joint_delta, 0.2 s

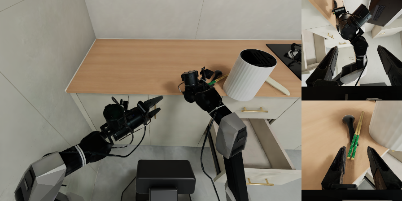R joints 25 128 -133 40 -66 32, 494 -267 254, 70 -66 -26, -69 -73 -1, 41. L joints -46 93 -72 -21 -6 -83, 291 -5 330, 61 -79 0, -11 -8 99, 74. Camera -64 20 753, 66 1 -75, 0 -100 -1

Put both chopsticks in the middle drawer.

R508515494493454504510 L500500500500500500501
